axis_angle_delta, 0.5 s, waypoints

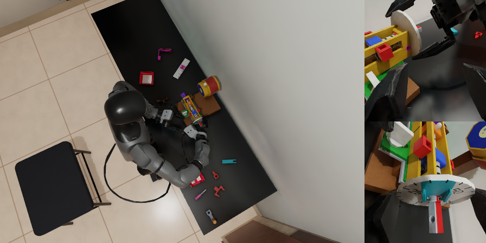R 308 -57 101, 36 85 -38, 70 2 71, 76. L 219 -32 107, 70 -67 -25, -69 -72 0, 60. Camera 87 -322 1257, 12 25 -96, 90 -44 0

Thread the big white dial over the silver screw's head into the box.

right position: 0.0 0.0 0.0; rotation: 0.57 -0.23 -0.79 0.1; gripper: 8.0
left position: 0.0 0.0 0.0; rotation: -0.10 -0.65 -0.76 0.1; gripper: 6.0
